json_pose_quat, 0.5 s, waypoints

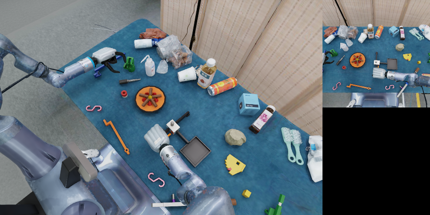R 331 -33 42, -1 1 -100, 1 100 1, 14, tips -6 98 109, -21 114 141, -24 79 88, -41 80 79, -57 82 66. L 460 374 107, 38 -57 -73, 92 29 26, 56, tips 3 90 131, 19 135 151, 19 78 80, 37 82 73, 54 83 64. Camera 181 -221 850, 32 34 -89, 73 -68 0
{"right": {"position": [0.331, -0.033, 0.042], "rotation": [0.006, -0.006, -1.000, -0.007], "gripper": 0.014, "thumb": [-0.006, 0.098, 0.109], "index": [-0.021, 0.114, 0.141], "middle": [-0.024, 0.079, 0.088], "ring": [-0.041, 0.080, 0.079], "little": [-0.057, 0.082, 0.066]}, "left": {"position": [0.460, 0.374, 0.107], "rotation": [0.353, 0.585, 0.722, -0.109], "gripper": 0.056, "thumb": [0.003, 0.090, 0.131], "index": [0.019, 0.135, 0.151], "middle": [0.019, 0.078, 0.080], "ring": [0.037, 0.082, 0.073], "little": [0.054, 0.083, 0.064]}}

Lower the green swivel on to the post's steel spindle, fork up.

{"right": {"rotation": [0.006, -0.007, -1.000, -0.007], "gripper": 0.000, "index": [-0.021, 0.114, 0.140]}, "left": {"position": [0.508, 0.430, 0.084], "rotation": [0.337, 0.465, 0.798, -0.181], "gripper": 0.053}}
